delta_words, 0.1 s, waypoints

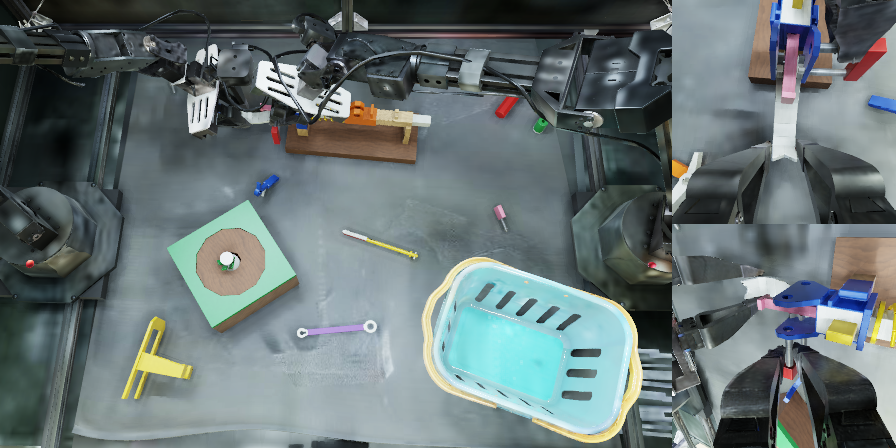R -107 770 440, -49 86 10, 86 50 -7, 4. L -172 825 477, 54 84 0, -2 1 -100, 20. Camera 862, -2 95 32, 100 2 0

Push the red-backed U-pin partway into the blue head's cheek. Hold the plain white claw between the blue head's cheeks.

R right 0 tipleft 1 close 4 L right 0 tipaway 0 open 10
